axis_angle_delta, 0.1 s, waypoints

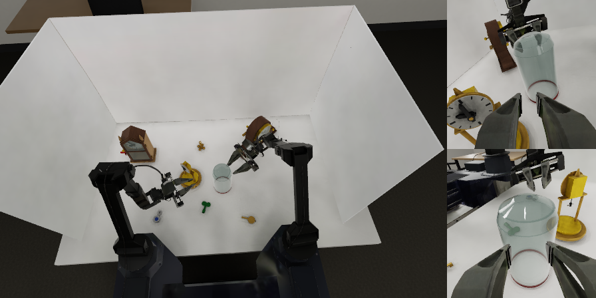R 338 -77 121, -50 83 -25, 86 51 -2, 41. L 276 105 130, 44 -88 -20, -89 -39 -25, 16. Camera -163 -31 1092, 53 -1 -85, -6 -100 -2

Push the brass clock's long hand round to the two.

right position: 0.0 0.1 0.1; rotation: -0.89 -0.46 0.06 0.4; gripper: 4.0
left position: 4.0 7.0 -1.4; rotation: -0.62 0.22 0.75 28.2; gripper: 1.5
